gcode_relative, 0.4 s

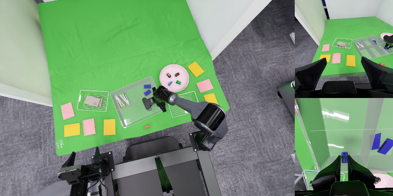R 284 -113 44, -2 -3 -100, 99 16 -2, 18. L 108 298 252, 86 -3 -51, -5 -100 -3, 100. Camera 142 -2 884, 22 -6 -97, -24 -97 0

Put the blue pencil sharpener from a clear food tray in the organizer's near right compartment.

T1 G91 G1 X-0.1 Y0.1 Z-0.8 A-0.3 B0.2 C0.2 S34.1
